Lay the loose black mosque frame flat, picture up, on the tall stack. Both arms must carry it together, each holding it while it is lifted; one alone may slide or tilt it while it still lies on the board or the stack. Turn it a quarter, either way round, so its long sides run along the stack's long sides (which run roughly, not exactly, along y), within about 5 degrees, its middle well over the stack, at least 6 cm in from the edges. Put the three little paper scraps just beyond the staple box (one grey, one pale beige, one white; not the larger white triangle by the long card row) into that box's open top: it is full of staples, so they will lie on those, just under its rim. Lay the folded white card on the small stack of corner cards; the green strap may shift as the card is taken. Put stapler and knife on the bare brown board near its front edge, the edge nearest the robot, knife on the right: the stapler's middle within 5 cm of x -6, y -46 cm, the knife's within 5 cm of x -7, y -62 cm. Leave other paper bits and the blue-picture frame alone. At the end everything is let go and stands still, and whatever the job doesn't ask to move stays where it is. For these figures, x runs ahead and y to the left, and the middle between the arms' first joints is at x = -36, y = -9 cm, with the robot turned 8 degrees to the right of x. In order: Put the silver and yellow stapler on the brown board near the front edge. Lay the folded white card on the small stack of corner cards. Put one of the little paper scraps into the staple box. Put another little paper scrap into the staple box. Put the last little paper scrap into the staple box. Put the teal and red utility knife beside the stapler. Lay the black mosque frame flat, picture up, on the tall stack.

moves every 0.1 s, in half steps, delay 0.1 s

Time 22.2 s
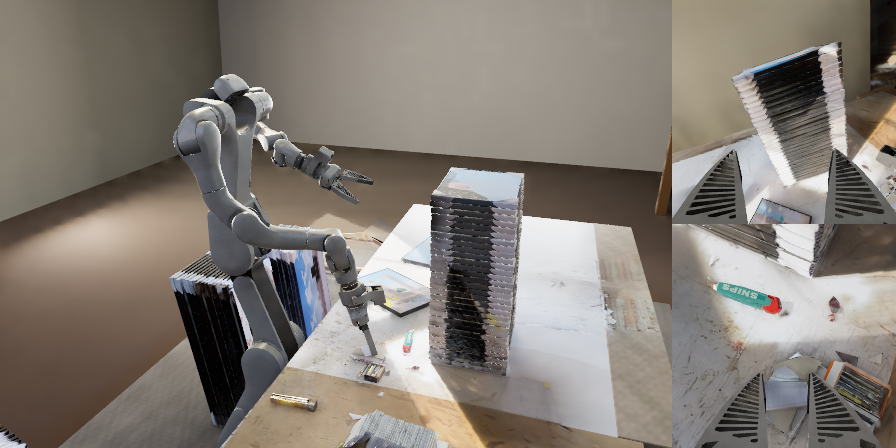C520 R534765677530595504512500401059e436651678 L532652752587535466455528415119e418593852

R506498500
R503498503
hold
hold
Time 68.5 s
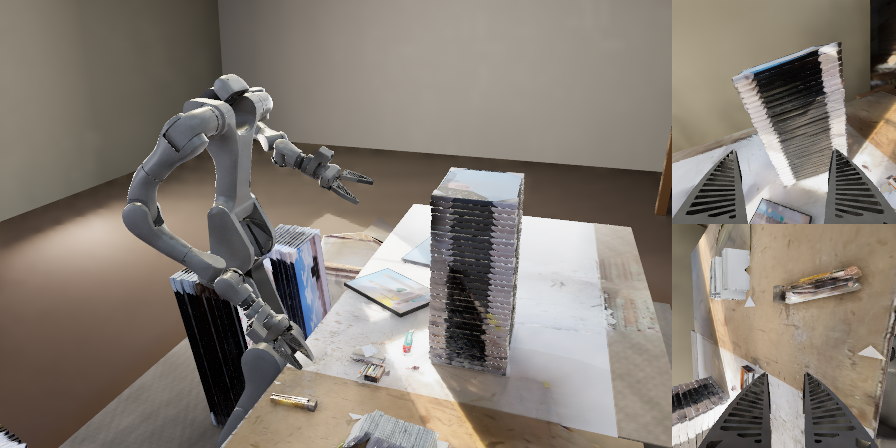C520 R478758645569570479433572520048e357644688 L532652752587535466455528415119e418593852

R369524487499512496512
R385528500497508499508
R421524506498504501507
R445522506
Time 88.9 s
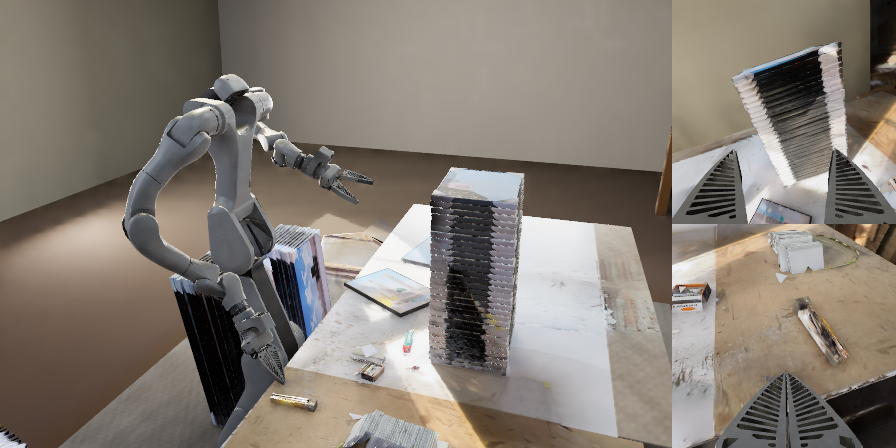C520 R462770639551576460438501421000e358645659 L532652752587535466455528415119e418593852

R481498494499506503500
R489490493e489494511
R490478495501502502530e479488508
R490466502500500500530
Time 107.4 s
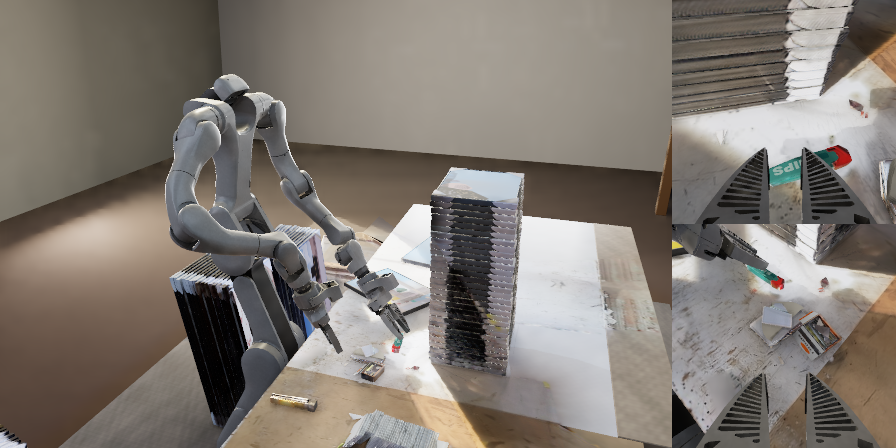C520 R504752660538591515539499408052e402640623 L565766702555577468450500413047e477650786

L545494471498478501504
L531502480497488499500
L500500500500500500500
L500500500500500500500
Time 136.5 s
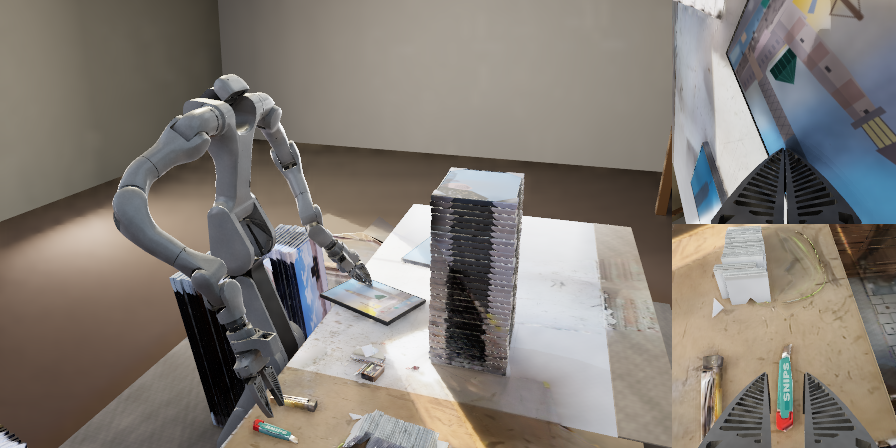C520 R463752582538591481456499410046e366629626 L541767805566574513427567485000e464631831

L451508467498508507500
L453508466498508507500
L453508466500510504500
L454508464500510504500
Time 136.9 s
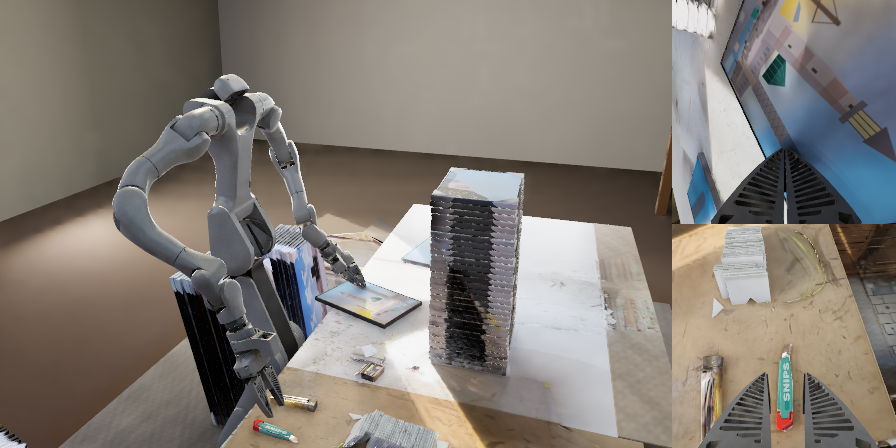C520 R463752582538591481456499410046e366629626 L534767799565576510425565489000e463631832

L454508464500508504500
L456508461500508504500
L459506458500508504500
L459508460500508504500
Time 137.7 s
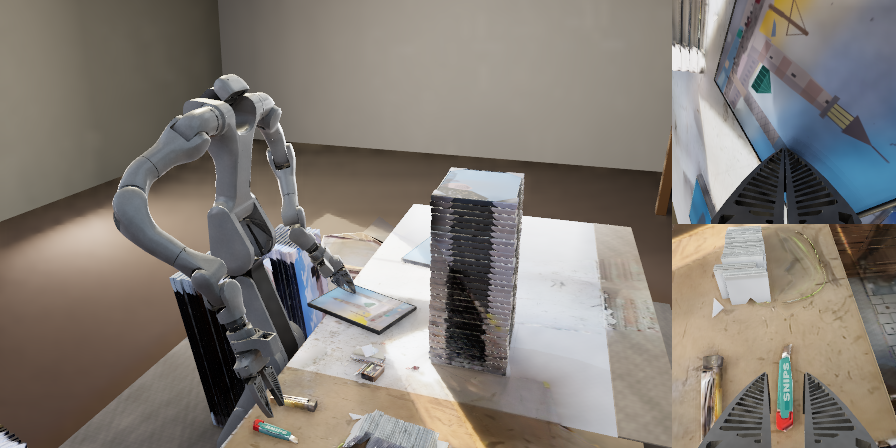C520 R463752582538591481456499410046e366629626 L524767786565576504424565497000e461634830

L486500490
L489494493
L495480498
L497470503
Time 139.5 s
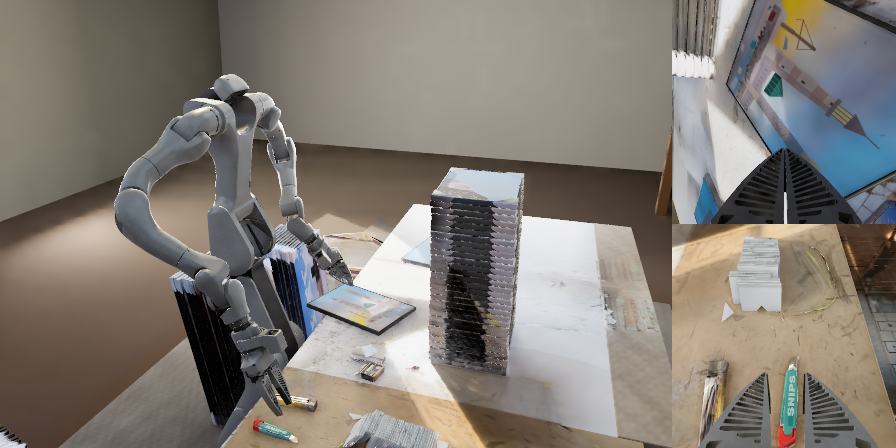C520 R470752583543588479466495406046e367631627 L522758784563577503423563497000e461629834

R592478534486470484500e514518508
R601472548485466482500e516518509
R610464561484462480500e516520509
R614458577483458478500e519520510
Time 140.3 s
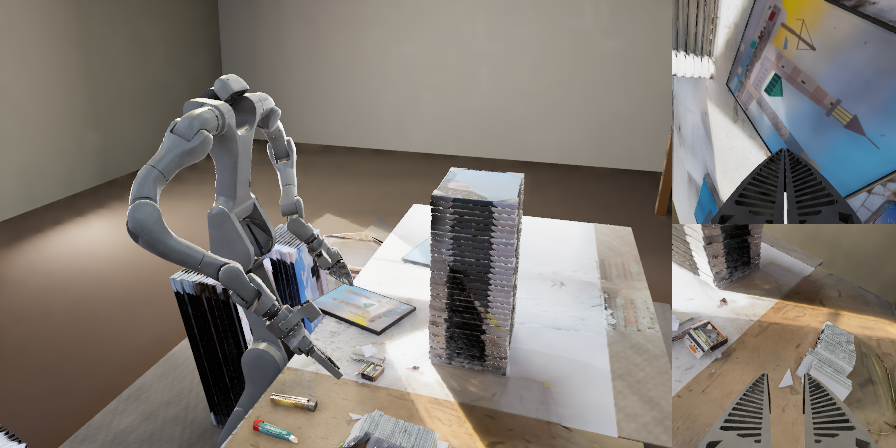C520 R508739610572570493518472406046e373638630 L522758784563577503423563497000e461629834

R592440649481446477500e527520509
R580438656479444478500e529518508
R565440662479444478500e529518508
R553444664479444478500e529518508
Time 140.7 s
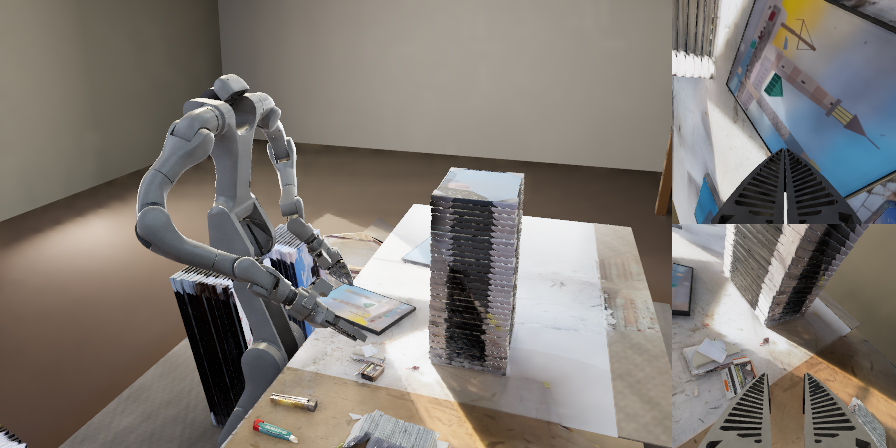C520 R524729641579559513547455424046e378642632 L522758784563577503423563497000e461629834

R537452661478444481500e529516508
R523456654476446481500e528514507
R510462646476450481500e528512507
R501470634477452483500e526512505
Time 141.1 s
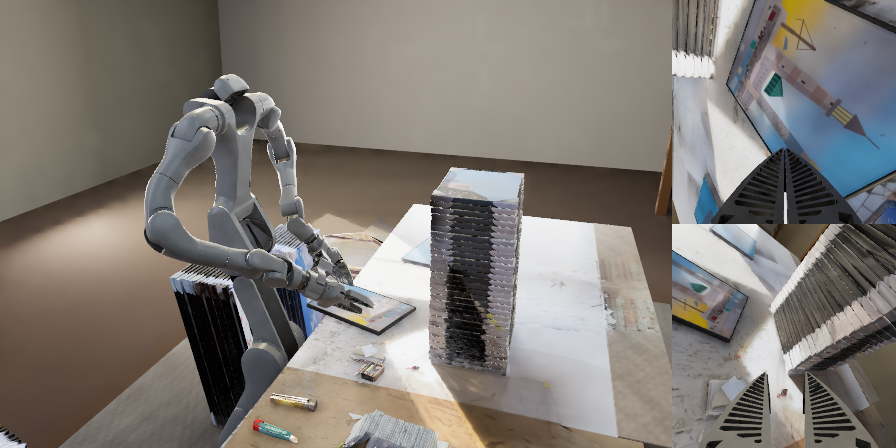C520 R529721673577553535564437456046e383645634 L522758784563577503423563497000e461629834

R494476622477454485500e526512505
R489482607477458485500e524510506
R486486593478464487500e521508505
R484492578481468488500e518506504
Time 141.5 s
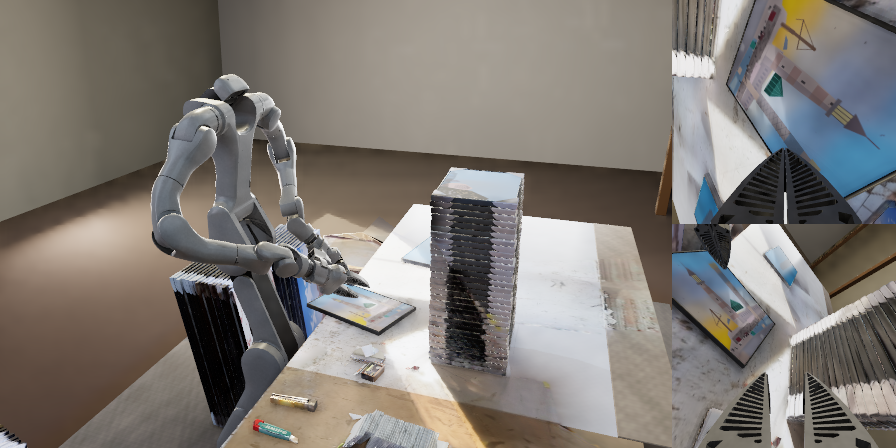C520 R526719696569553548566426488046e387647635 L522758784563577503423563497000e461629834

R487492562483472489500e518504502
R488496547486478492500e513504501
R492498535489484493500e511502500
R494500524494490496500e507502502
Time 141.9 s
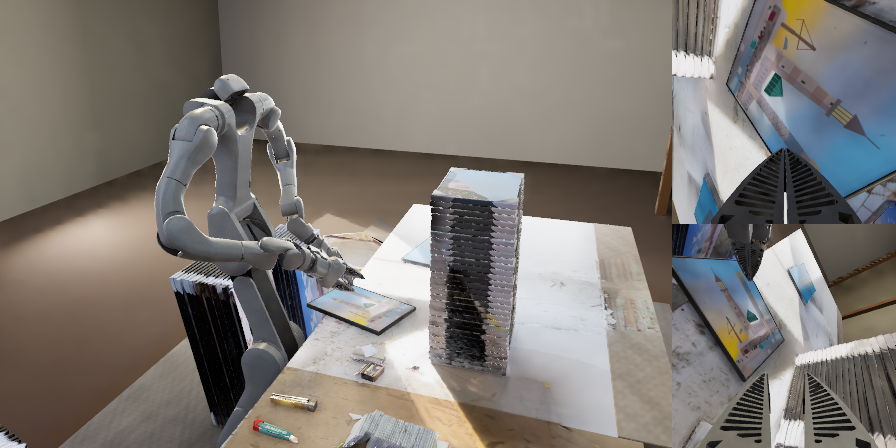C520 R523718707564555554562422507046e390648635 L522758784563577503423563497000e461629834

R498498511e504502500
R500500504
R499500503
hold
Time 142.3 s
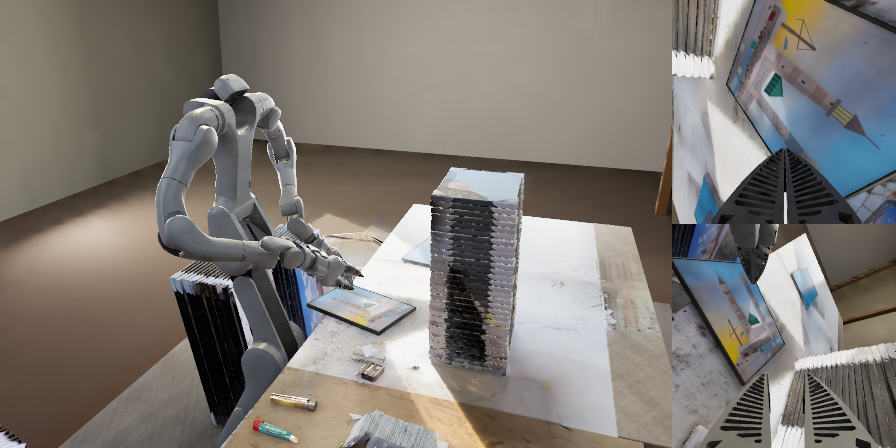C520 R523718709563555555560421510046e390648635 L522758784563577503423563497000e461629834

hold
hold
hold
L506496498499500498500e501498502
L523490493497502493500e496500501
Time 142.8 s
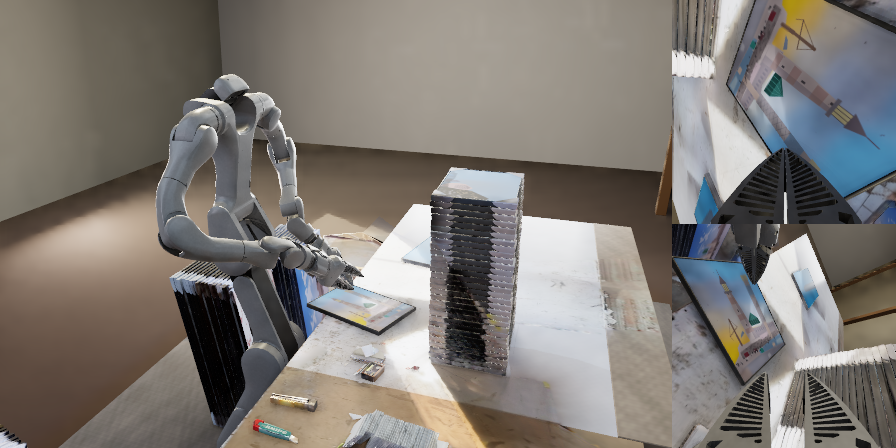C520 R523718709563555555560421510046e390648635 L522758784564577503423564497000e461629834

L546480487494502485500e491504499
L565470484494502479500e484510497
L576460480494504472500e479514495
L582448480494506466500e474516495
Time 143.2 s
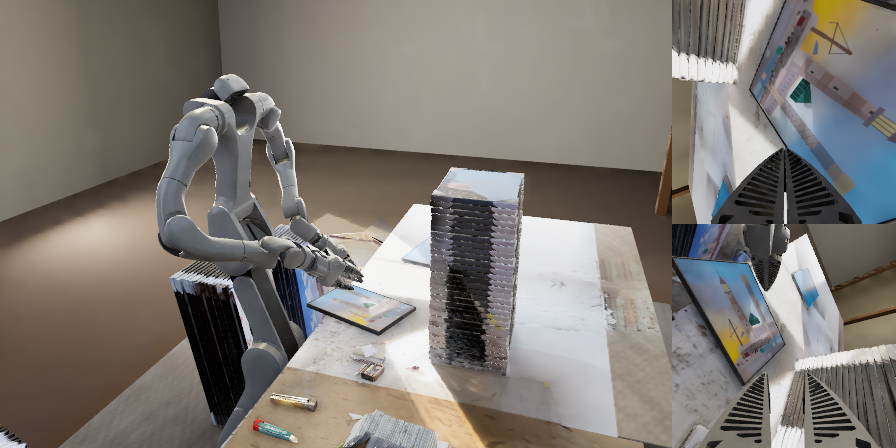C520 R523718709563555555560421510046e390648635 L534752782573568499432573496000e459630834

L581440483493508464500e468518495
L574434485494510462500e464518494
L557434487499512462500e459520494
L541436489501516463500e455520493
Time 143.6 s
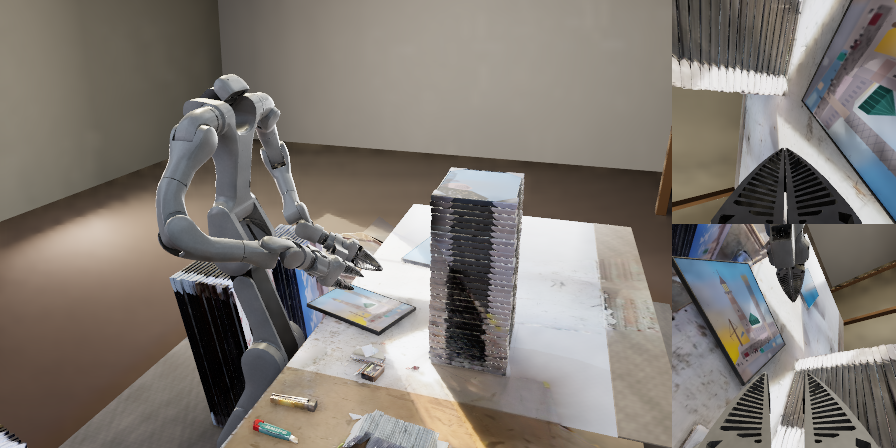C520 R523718709563555555560421510046e390648635 L552737778589545491455589497000e453633833

L522444492502518465500e450518493
L495460493504520471500e448516492
L472480493508522476500e445514491
L447502494510524481500e443512489
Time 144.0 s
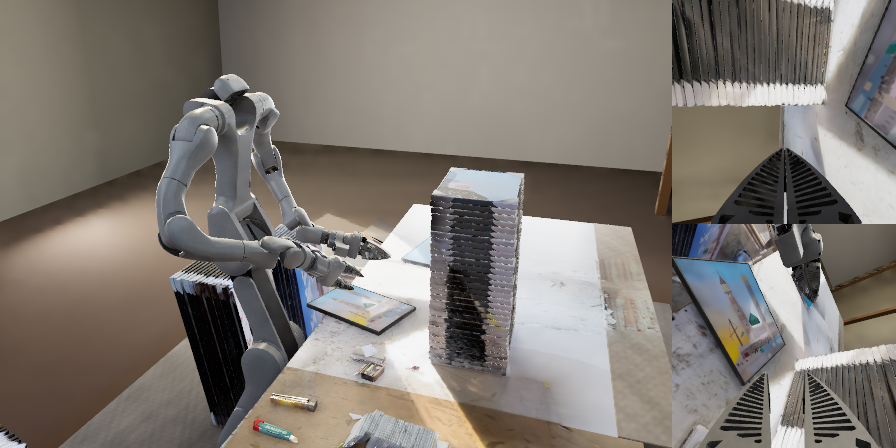C520 R523718709563555555560421510046e390648635 L558723777596520479480598505000e444637832

L424526496511524489500e441510490
L403548498512524498500e439506491
L385566500513524506500e439502491
L367582503511524513500e439500491
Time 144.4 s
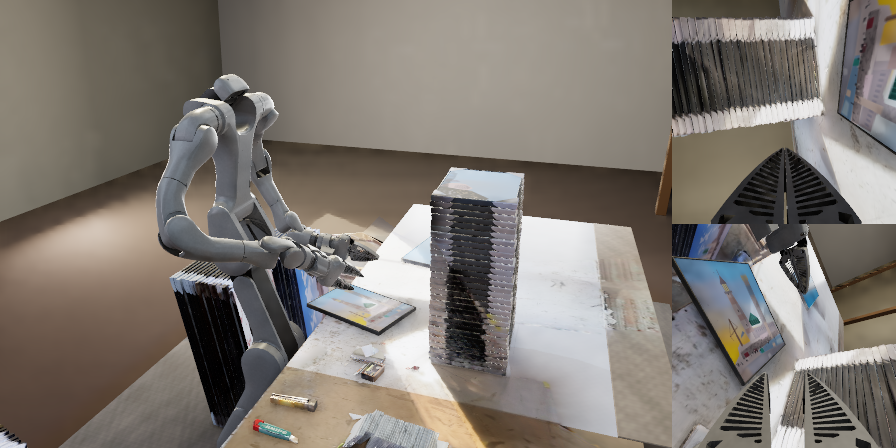C520 R523718709563555555560421510046e390648635 L543726776592515463491598517000e433638830

L353592506509524518500e441500490
L343596509507520523500e445498489
L338592511503516526500e449496489
L340584513503514526500e453494490
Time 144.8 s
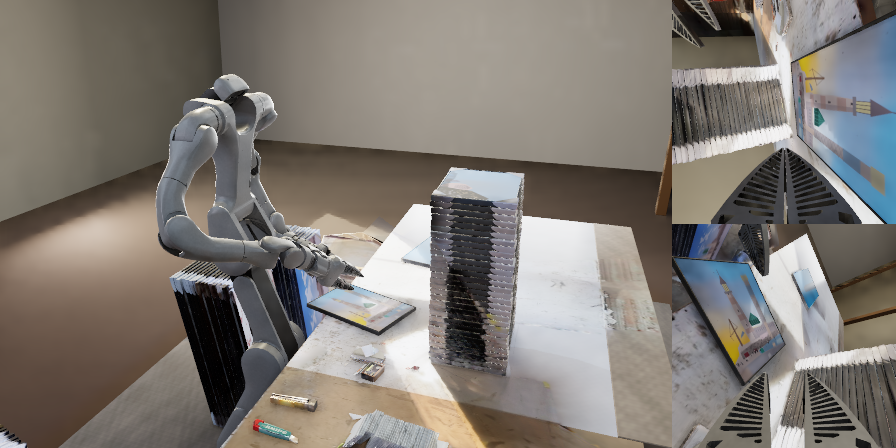C520 R523718709563555555560421510046e390648635 L515743777582528450483595526000e422638829

L349574512502512527500e458494490
L365560510501508525500e462494491
L385546507499506522500e469494492
L412532503497504516500e479496495
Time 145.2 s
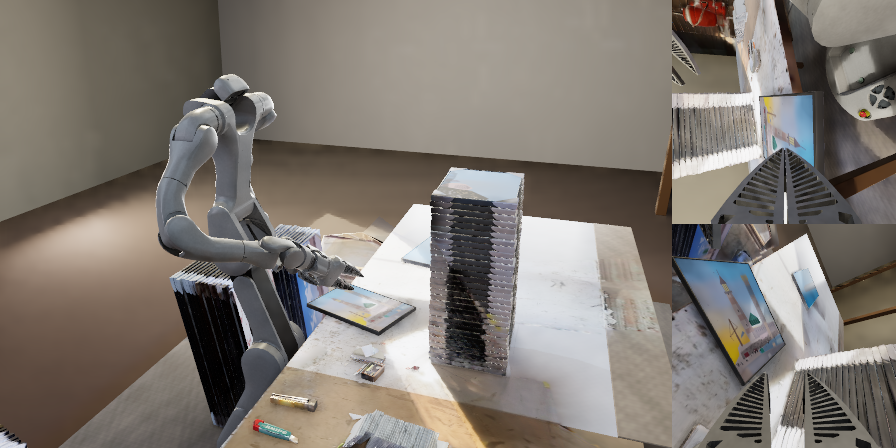C520 R523718709563555555560421510046e390648635 L487756780572542445470591529000e414636827

L447520501498502511500e488498496
L476510498e493498498
L491504499
L495504498
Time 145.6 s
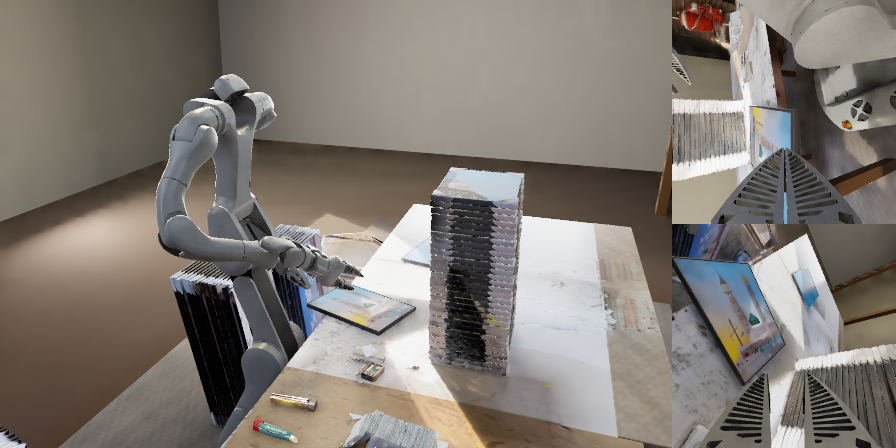C520 R523718709563555555560421510046e390648635 L478759781569545443465589529000e411636826

L497504497
L497504497
L497504497
L497502497
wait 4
L501506497500500500540
L503510497500498500540
L511520489499498498540
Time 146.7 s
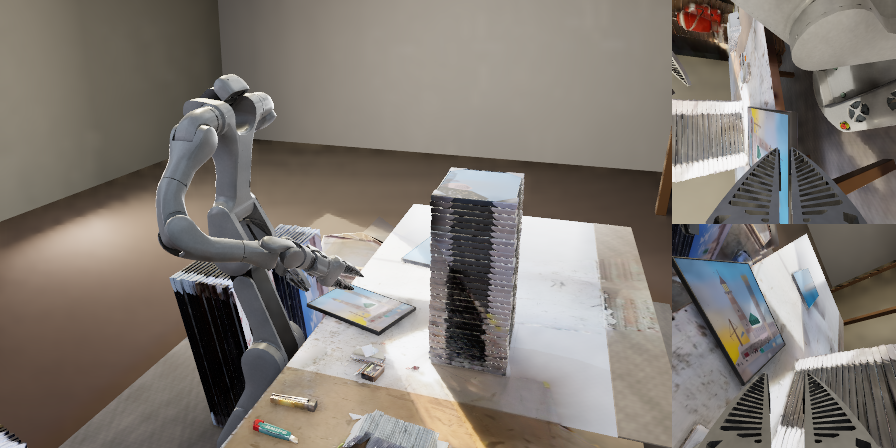C520 R522718709563555555560421510046e390648635 L477761781568546443464589529023e412637826

L520530484499500498532
L540532475501500497522
L551530466501500497509
L555528458
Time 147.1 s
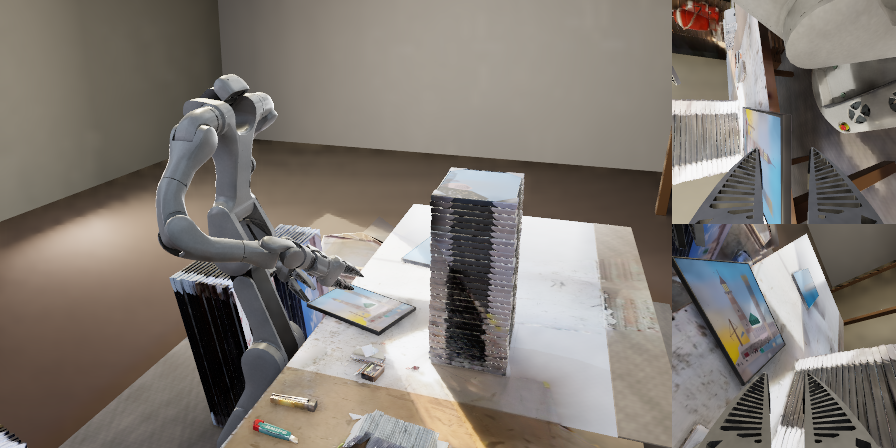C520 R522718709563555555560421510046e390648635 L481767777568546444464589529064e418642822

L559526457
L551516464499500498495
L541510472499500498495
L522506483499500498491
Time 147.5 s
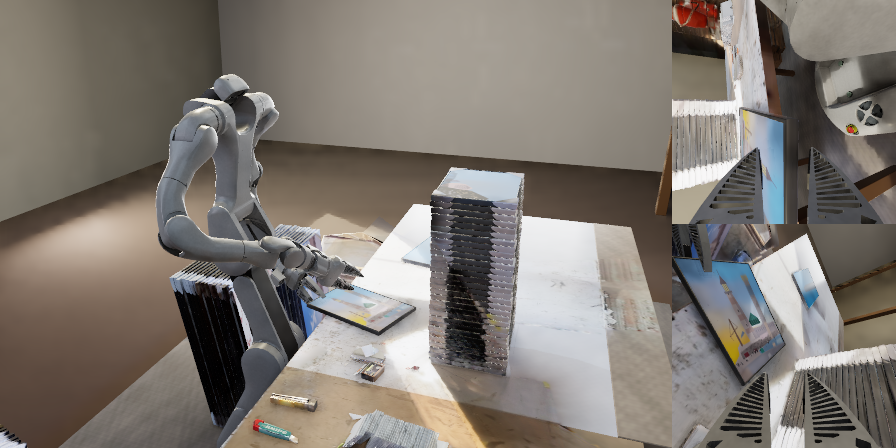C520 R522718709563555555560421510046e390648635 L490771770568546444464589529061e424647818

L512504491499500498492
L507490497502500499491
L506478498502500499495
L499468503
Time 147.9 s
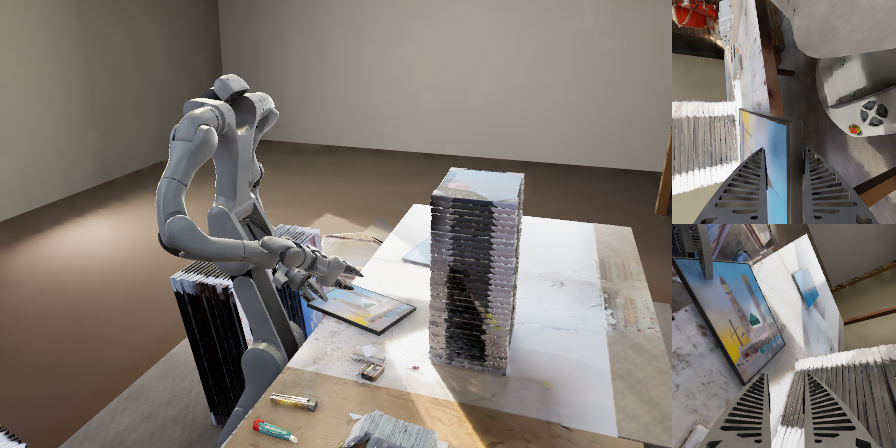C520 R522718709563555555560421511046e390648635 L493771767568546443464589529049e424647817

L497464503
L499456503500500500495
L499452503500500500495
L498446501500500500493
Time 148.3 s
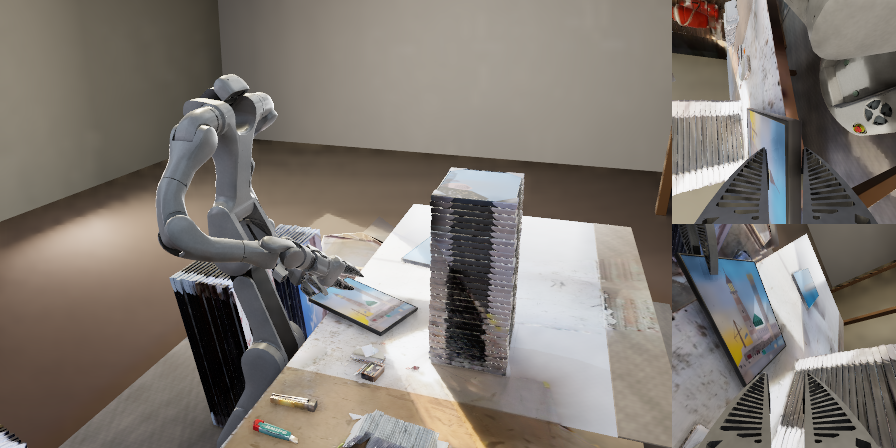C520 R522718709563555555560421511046e390648635 L493763767568546444464589530044e415641822

L500444500500500500495
L503440497500500500494
L506438493
L507434491499500503494e467454527
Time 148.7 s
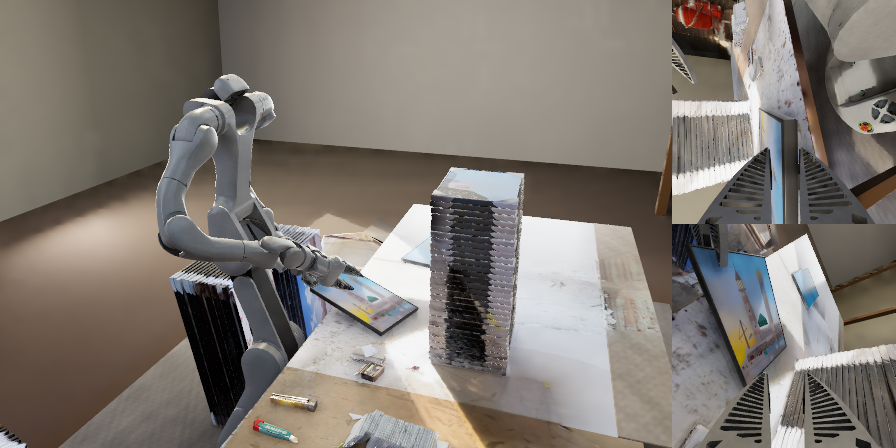C520 R522718709563555555560421511046e390648635 L494752767568547444464588530036e406633826

L511434489499498503495e471454526
L513434489501500502495
L518436491501500502500
L521438492496498508491
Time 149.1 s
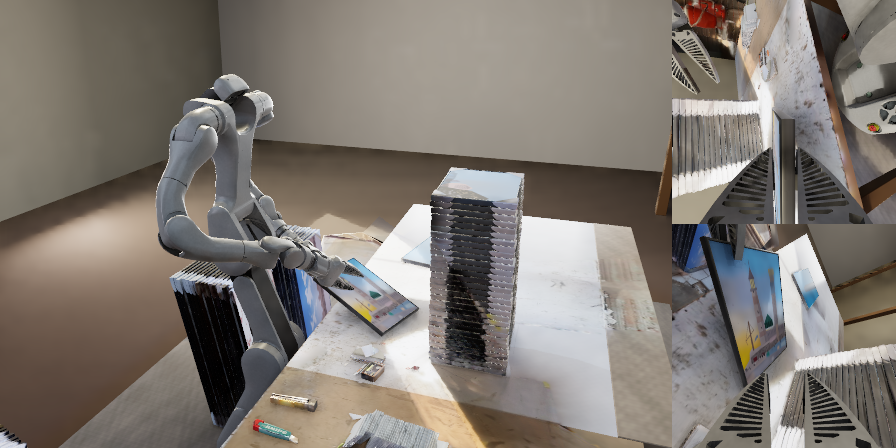C520 R522718709563555555560421511046e390648635 L497739764568548444462588530029e400625830

L520440490493496511491
L521446492490496512491
L522450496487496516491
L522456502487496516495
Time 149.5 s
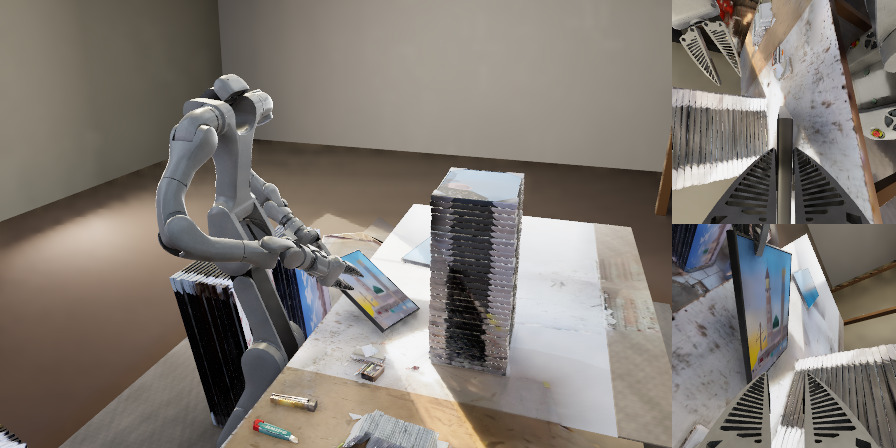C520 R522718709563555555560421511046e390648635 L502728764565551444454586524021e397618833

L520460503486496514495
R507504506 L519466506483494513495
R512510510 L518470508483494511506
R523520517500500500507 L516478513485494510500
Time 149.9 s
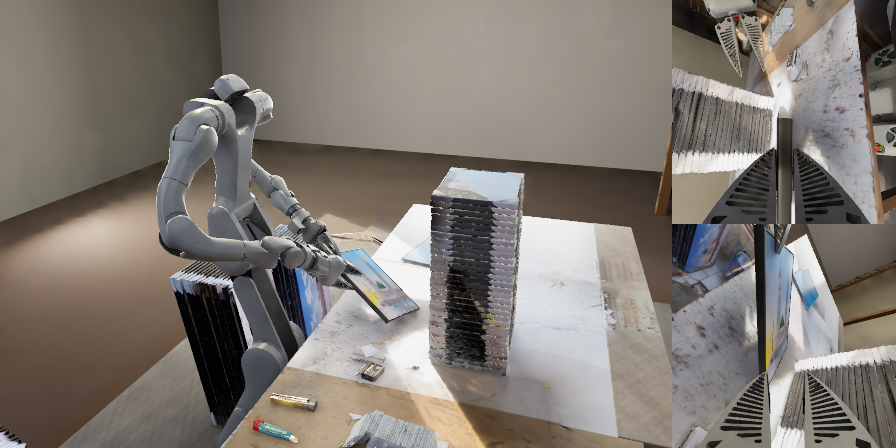C520 R523718710563555555560421510046e391648636 L507720765563551441445582512020e399615836

R530526523500500500507 L516482515484496508500
R536526527500502500509 L514488514483496506500
R538524528500502500506 L511490513485496506500
R540524526499502498508 L511492513487494505500
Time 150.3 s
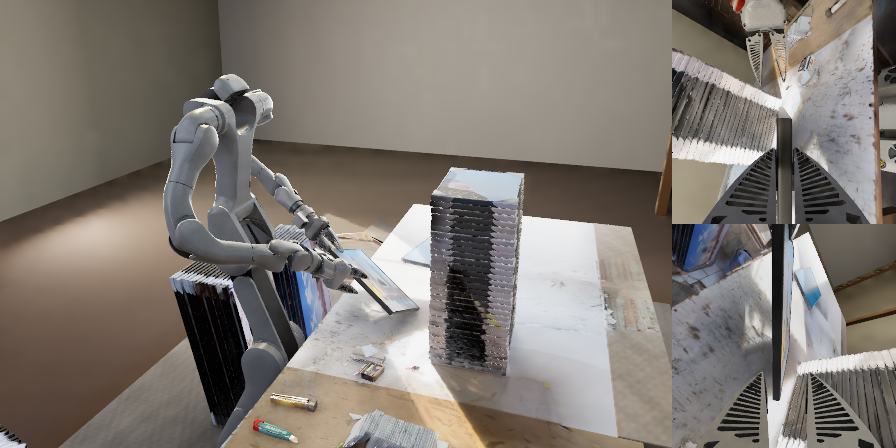C520 R528724715562556555561421511055e397652641 L509717768562548438439580501020e402615839

R541524523499502498506 L511492513486494503500
R530520519500500500505 L509496512488496502500
R524512512 L509496512492496501500
R513504506 L507496506
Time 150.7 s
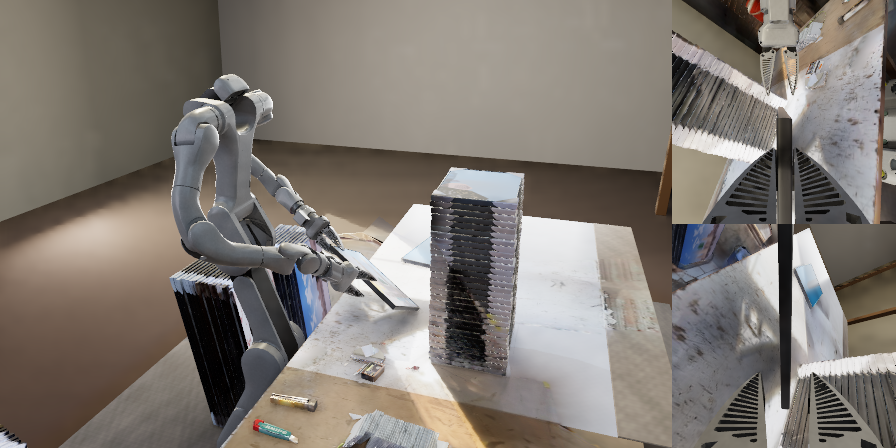C520 R534728720562556555561421511061e403654646 L510717770562544436437578493020e405616839

R505502502 L507496502
L506496500
L506496500
L506496500
L506496500
L504496500
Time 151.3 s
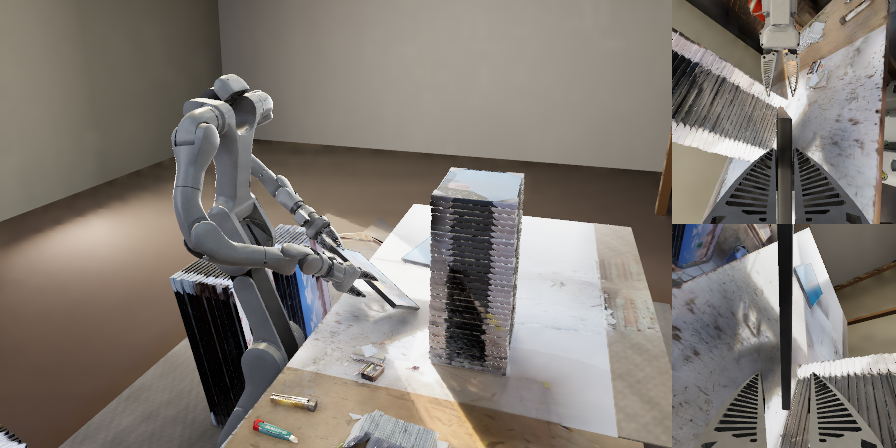C520 R535729720563556555560421511062e404655647 L510717771563544436437577492020e405616839

L503496501
hold
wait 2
R510506505
R520514508
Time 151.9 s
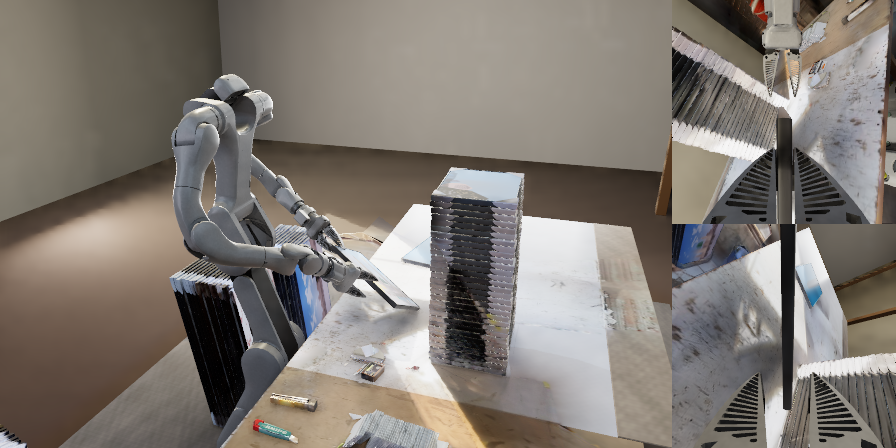C520 R535729720563556555560421511062e405655648 L510716771563543436438578491020e405616839

R535522515502500499493
R544528522501498497493
R547528529499498498486
R546528532500500500490
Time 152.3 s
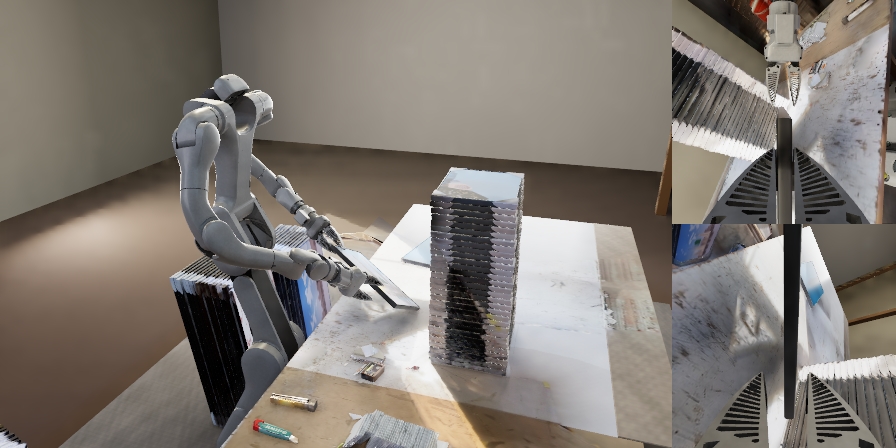C520 R541735724562555555560421511052e412655652 L510716771563543436438578491020e405616839

R538520528502502499492
R530514523
R516506513500500500486
R506500504500500500486
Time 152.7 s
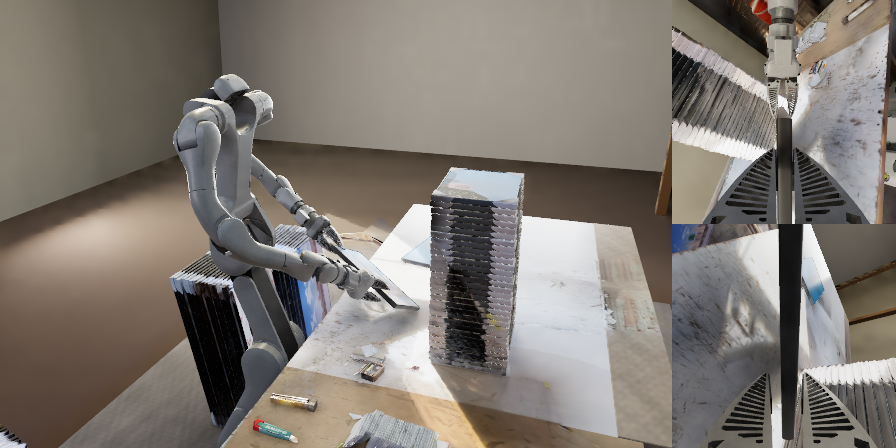C520 R548739729563555555560421511038e420656659 L510716771563543436438578491020e405616840

R502500499500500500486
R499502498500500500486
R500500500500500500486
R500500500500500500487
